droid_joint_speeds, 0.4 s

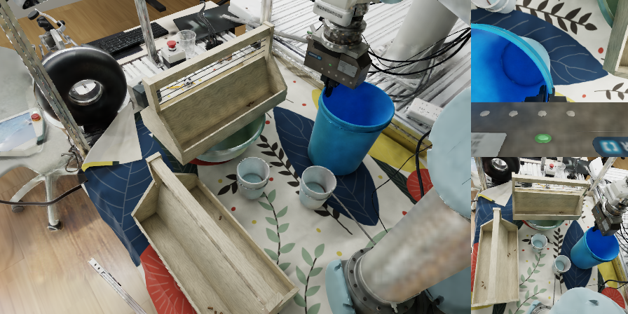R joints -35 -89 91 -91 -90 -129, 451 -187 194, -4 0 -100, 99 9 -4, 3. Camera 130 399 705, 47 -40 -79, -63 -77 1

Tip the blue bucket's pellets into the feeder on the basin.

[0.00, 0.00, -0.07, 0.08, 0.00, 0.00, 0.52]
